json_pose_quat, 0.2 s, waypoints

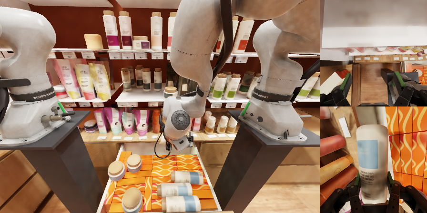R 86 -71 347, 56 4 -83, -82 19 -54, 57. L 137 683 956, 49 -1 -87, 1 -100 2, 91. Camera -427 -3 851, 89 -3 -46, -2 -100 1
{"right": {"position": [0.086, -0.071, 0.347], "rotation": [0.238, -0.614, 0.733, -0.170], "gripper": 0.057}, "left": {"position": [0.137, 0.683, 0.956], "rotation": [0.008, 0.968, 0.009, 0.252], "gripper": 0.091}}

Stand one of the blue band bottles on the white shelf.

{"right": {"position": [0.090, -0.036, 0.404], "rotation": [0.323, -0.523, 0.771, -0.163], "gripper": 0.016}}
